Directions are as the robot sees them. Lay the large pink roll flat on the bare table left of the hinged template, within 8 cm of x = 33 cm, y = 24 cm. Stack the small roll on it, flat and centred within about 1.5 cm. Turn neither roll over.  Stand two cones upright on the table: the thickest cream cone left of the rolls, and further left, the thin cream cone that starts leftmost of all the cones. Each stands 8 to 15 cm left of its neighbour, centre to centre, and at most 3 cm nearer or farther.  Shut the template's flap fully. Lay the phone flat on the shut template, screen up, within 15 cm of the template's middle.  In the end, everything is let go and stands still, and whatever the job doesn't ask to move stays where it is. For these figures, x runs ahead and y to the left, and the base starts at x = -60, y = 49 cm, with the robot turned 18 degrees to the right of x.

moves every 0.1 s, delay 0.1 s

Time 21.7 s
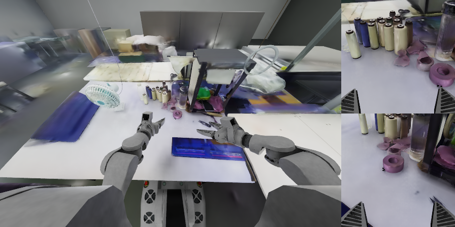C549 R556632342460561568587502549099e595590201 L474633354508552585599501490112e441600206 E500548

R504488513
R501498502
hold
hold
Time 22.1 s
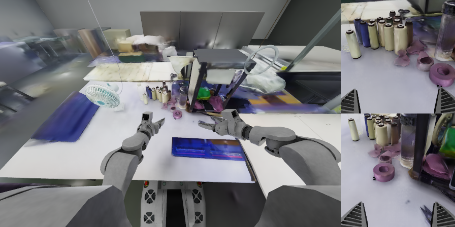C549 R557629346461560569588501548099e593595210 L474633354508552585599501490112e441600206 E500548

R507502507500503500500e496504504
R525508526501509500500e487513516
R545517548501516500500e477522532
R555522563501521500500e469527549
R549523569500522501500e463526561
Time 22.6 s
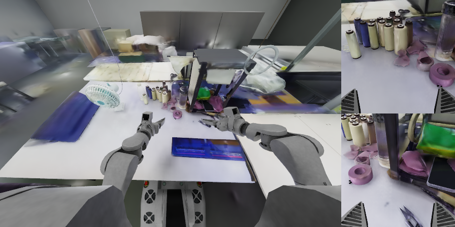C549 R573636362476560576596500529099e586601221 L474633354508552585599501490112e441600206 E500548

R535521568499520502500e462520567
R519515562499515501500e464512565
R506508551499510501500e470505555
R499503533499506501500e481501536
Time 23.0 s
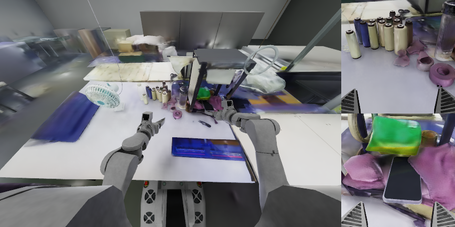C549 R583644385493562578600502507099e573607241 L474633354508552585599501490112e441600206 E500548

R499499514e492499516
R500500503
R500501500
hold
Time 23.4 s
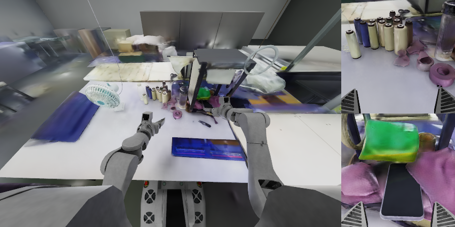C549 R582644389495562578600502505099e570607248 L474633354508552585599501490112e441600206 E500548

hold
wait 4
R502506510500501500500e498499508
R505518531500503500500e492497524
R504523548501505500500e486494537
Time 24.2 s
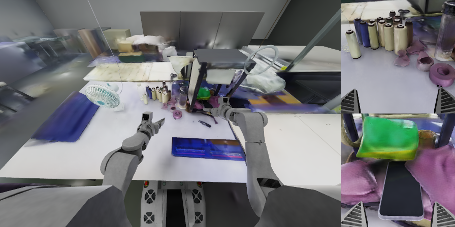C549 R584649394497563577600502503099e568606251 L474633354508552585599501490112e441600206 E500548

R500516542501504501500e488494532
R499503522e494496517
R500497507
R499497502
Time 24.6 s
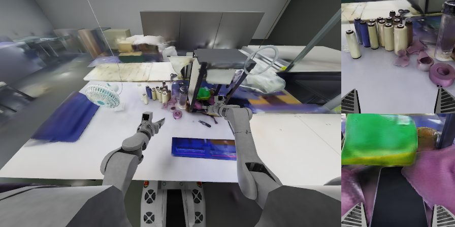C549 R584653404499563578600502499099e565605260 L474633354508552585599501490112e441600206 E500548

R500498502
R500498501
R500498501
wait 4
R500499500500500500460
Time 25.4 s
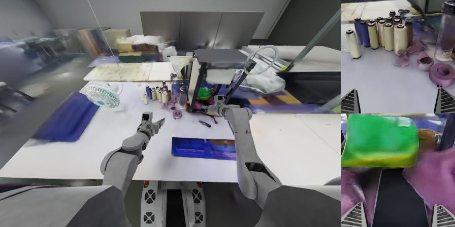C549 R583653404499563578600503499099e565605260 L474633354508552585599501490112e441600206 E500548

R500499500500500500460
R500500500500500500460
R500500500500500500460
R500500500500500500460
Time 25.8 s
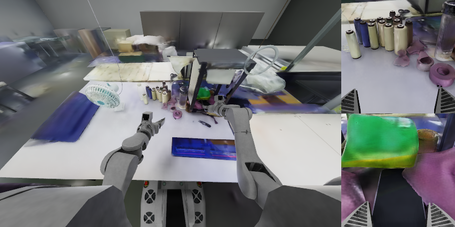C549 R583652404499563578600502499082e565605260 L474633354508552585599501490112e441600206 E500548

hold
hold
R500495496
R500489493
R501488484500500500460
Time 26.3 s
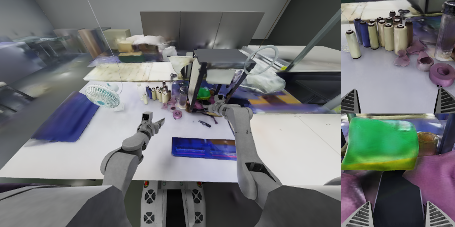C549 R583649404499561579600502500058e565605258 L474632354508552585599501490112e441600206 E500548

R500490477501500500460
R498489475502500500467
R500500500500500500477
R500500500500500500500
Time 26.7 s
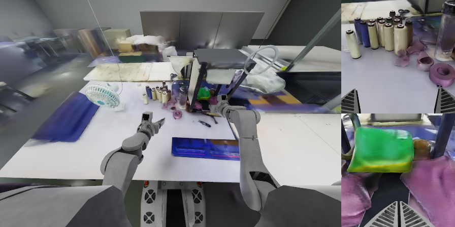C549 R584646398500561579600502499000e565606253 L474632354508552585599501489112e441600206 E500548

R499494499
R498497497
R500502498
R500501499
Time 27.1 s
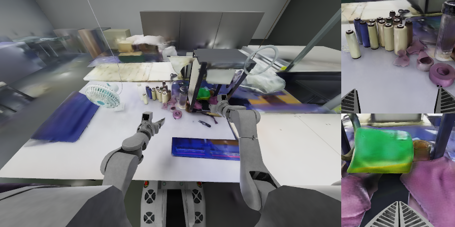C549 R584644398500560580600501499000e565606253 L474633354508552585599501490112e441600206 E500548

R497502496500502500540
R495502493500503500540
R493502493499502501540
R493503493499502501540
R494502493500503500540
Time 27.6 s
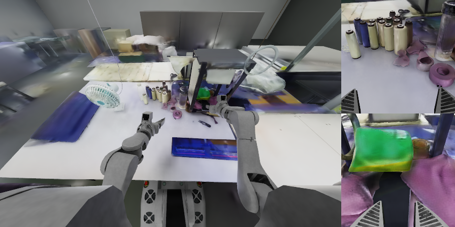C549 R583644396502559580600502495063e562607252 L474633354508552585599501490112e441600206 E500548

R494503493499502500534
R494502495499502500519
R496502495500502500508
R495502495
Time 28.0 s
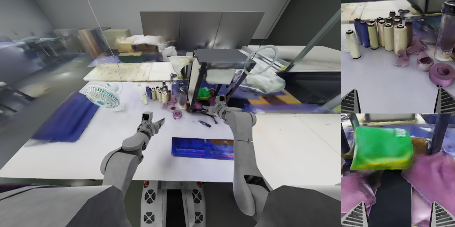C549 R581644394505560580600502492096e558607250 L474633354508552585599501490112e441600206 E500548

R496502496500501500500
R496501497500502499500
R496500497
R496500498
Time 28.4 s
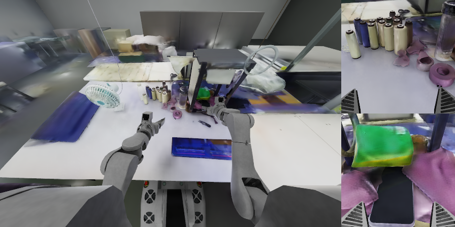C549 R580644393507560580600502490096e556607249 L474633354508552585599501490112e441600206 E500548

R498500498500501500500
R498500498
R497501498
R497501497499501500500
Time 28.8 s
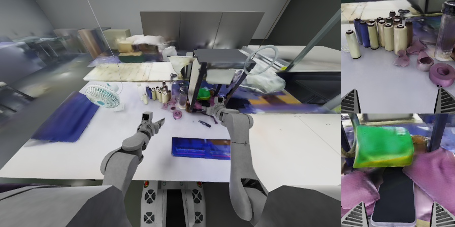C549 R579644392507560580599502489096e554607248 L474633354508552585599501490112e441600206 E500548

R497501497
R496501497500501500500
R497500498
R497501498500501500500
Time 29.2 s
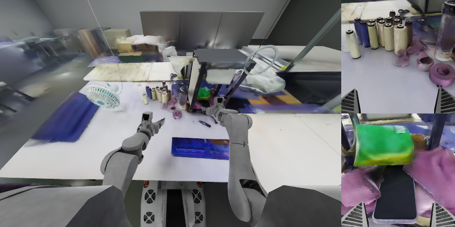C549 R578645391508560580599502488096e553606247 L474633354508552585599501490112e441600206 E500548

R498500498
R497500498500501500500
R498500498
R498501499
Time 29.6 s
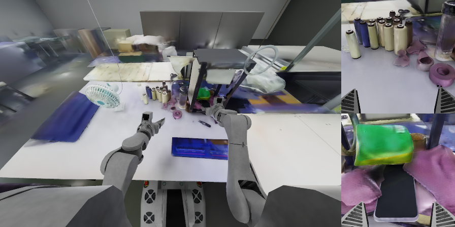C549 R578644390509560580599503486096e552606247 L474633354508552585599501490112e441600206 E500548

hold
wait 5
R500503505498501500500
R501506510497501500500
R501504514497500501500
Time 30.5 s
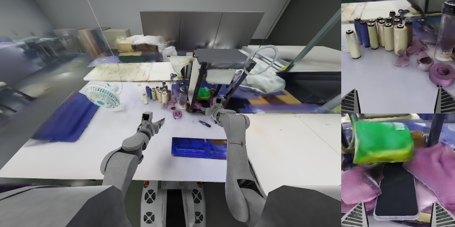C549 R578647392510562578599502486096e551606249 L474633354508552585599501490112e441600206 E500548

R502504514497500501500
R503503513497501501500
R502503512
R502502511498501500500
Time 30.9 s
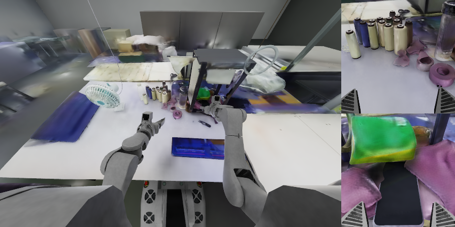C549 R578649396510565575599502485096e551605256 L474633354508552585599501490112e441600206 E500548

R503501510
R503501509498500501500
R503502508
R502501508499501501500
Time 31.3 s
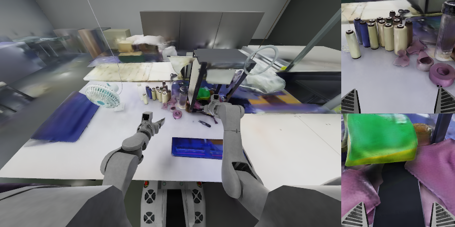C549 R579651399510567573599502485096e551604261 L474633354508552585599501490112e441600206 E500548

R501501507499501501500
R501500507
R502500506499500500500
R502500505
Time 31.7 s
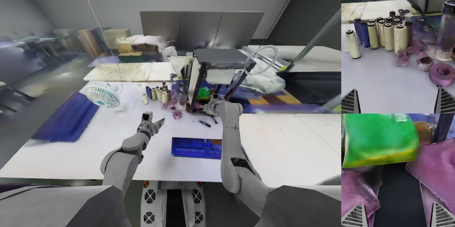C549 R578652401510568573599502484096e551603264 L474633354508552585599501490112e441600206 E500548

R502499505499500500500
R502500504
R502500504499501500500
R502500504
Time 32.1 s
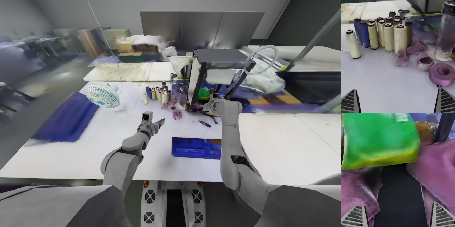C549 R579652403510569572599502484096e551602266 L474633354508552585599501490112e441600206 E500548

R502499504499500501500
R503499503
R502499503
R500500503499500501500
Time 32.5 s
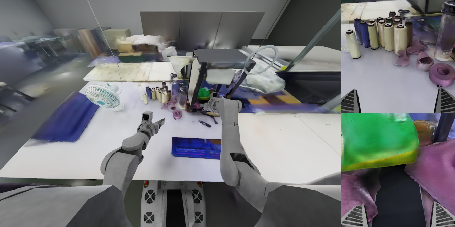C549 R579653403510570571599502484096e551601268 L474633354508552585599501490112e441600206 E500548

R501500504
R501500504
R500500504499501500500
R500499504
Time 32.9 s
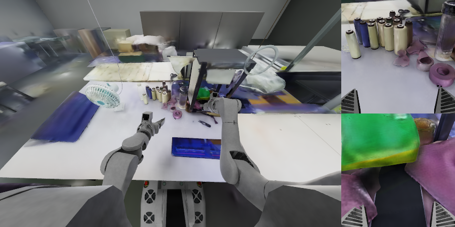C549 R579654404511571570599502483096e551601270 L474633354508552585599501490112e441600206 E500548

R501498504
R501499502
R501499502
R502498502
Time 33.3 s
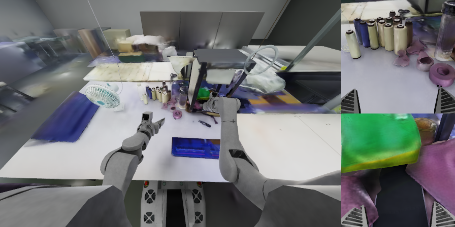C549 R579654405511571569599502483096e551600271 L474633354508552585599501490112e441600206 E500548

R502497502
R502498502
R501498501
R501499501
R502499501
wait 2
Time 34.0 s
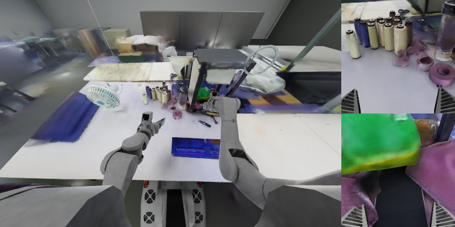C549 R579653406511571570598502483096e551600271 L474633354508552585599501490112e441600206 E500548

hold
hold
R500500500500500501460
R500500500500500501460
R498500500500499500460
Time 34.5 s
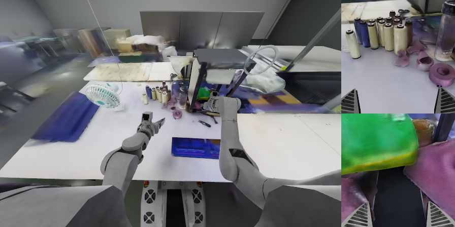C549 R580653406511571570598502482081e551600271 L474633354508552585599501490112e441600206 E500548

R498500500500499500460
R498500500500500500460
R497500500
R498500500
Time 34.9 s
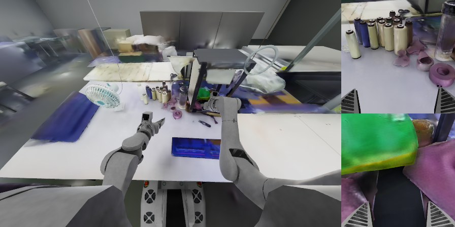C549 R580653406511571570598502483081e551600271 L474633354508552585599501490112e441600206 E500548

hold
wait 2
R499496494
R498493489502500500490
R498493486503500500490
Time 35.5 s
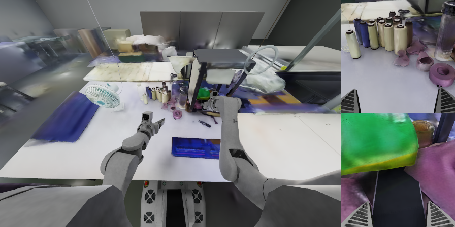C549 R579651404511570571598502483081e551601269 L474633354508552585599501490112e441600206 E500548

R498495485502500500490
R497490485504500499490
R496488482505500499490
R497487479506500499490
